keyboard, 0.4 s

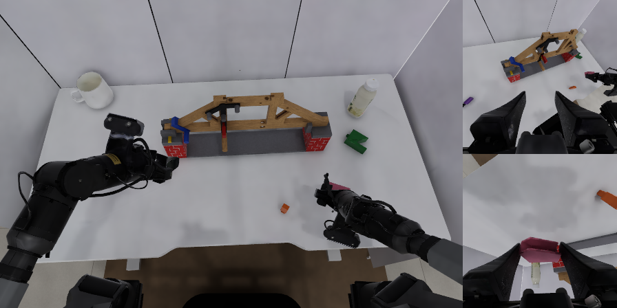R 267 743 239, 12 88 46, -95 -3 31, 69. L -154 558 266, 44 74 50, 88 -25 -40, 53. Camera 834, -2 90 44, 100 2 0

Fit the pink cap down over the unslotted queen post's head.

R> a25 r37 w15 i7 q7 l1 x41 L> d48 r8 w6 k3 e9 l7 x1
